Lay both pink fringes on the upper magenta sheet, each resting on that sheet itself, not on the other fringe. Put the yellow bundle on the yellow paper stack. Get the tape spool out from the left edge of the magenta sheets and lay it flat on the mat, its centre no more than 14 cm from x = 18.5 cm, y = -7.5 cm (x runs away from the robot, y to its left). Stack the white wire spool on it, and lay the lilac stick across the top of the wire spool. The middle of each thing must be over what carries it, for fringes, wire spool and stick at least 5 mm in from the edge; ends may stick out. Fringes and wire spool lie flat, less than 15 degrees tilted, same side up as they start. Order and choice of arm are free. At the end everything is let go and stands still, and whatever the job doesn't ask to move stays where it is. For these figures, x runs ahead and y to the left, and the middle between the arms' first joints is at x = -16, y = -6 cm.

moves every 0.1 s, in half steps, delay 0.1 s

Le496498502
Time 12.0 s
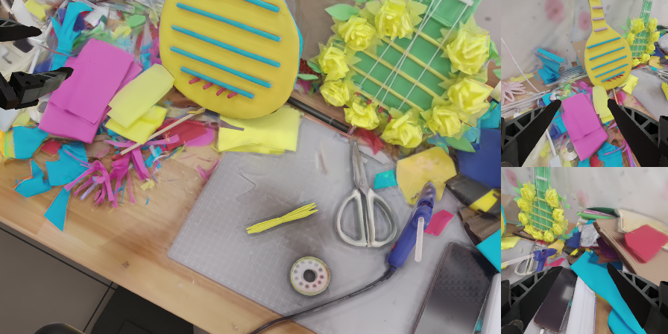C569 R590665277515560578598498482082e527649170 L433663354560560553565502424083e408651247

L499502503502504504500e486494502
L498504505502510510500e468486507
L496508506502516514500e453476512
L496510506502520519500e441466514
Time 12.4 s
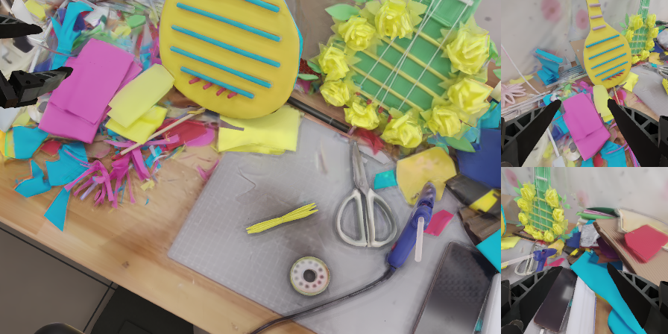C569 R590665277515560578598498482082e527649170 L433663355560562550560506420083e403648248

L496514506501522523500e432456518
L496518506502526525500e425444523
L494526502500530526500e420432528
L493534499497532528500e422420536
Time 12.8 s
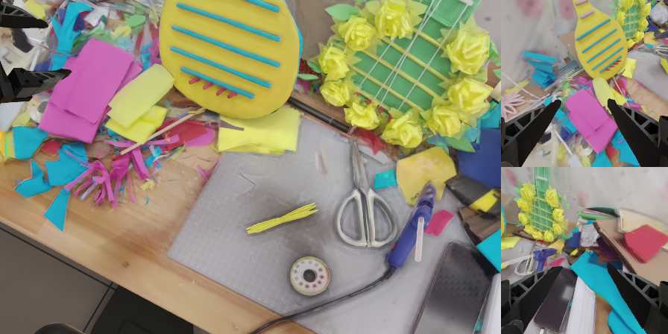C569 R590665277515560578598498482082e527649170 L433666356558571541543516411083e390637253

L491538495495532528500e427410542
L490542491493532529500e434402550
L486548488491532530500e444394557
L481550486491532530500e458388564
